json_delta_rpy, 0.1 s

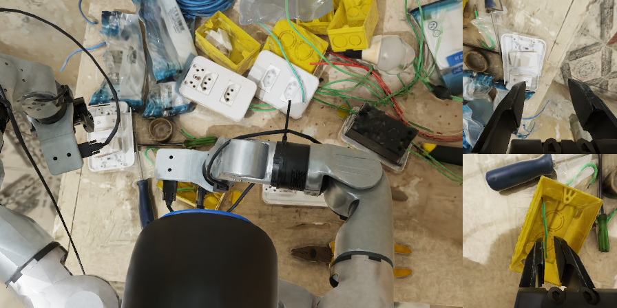R 224 55 37, 0 33 -94, 100 -1 0, 12. L 280 260 93, -1 0 -100, -35 94 0, 50. Camera 17 -15 883, 30 2 -95, 7 -100 0

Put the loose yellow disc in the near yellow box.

{"right": {"position": {"x": -0.1, "y": -0.5, "z": 6.0}, "grip": 0.14}}
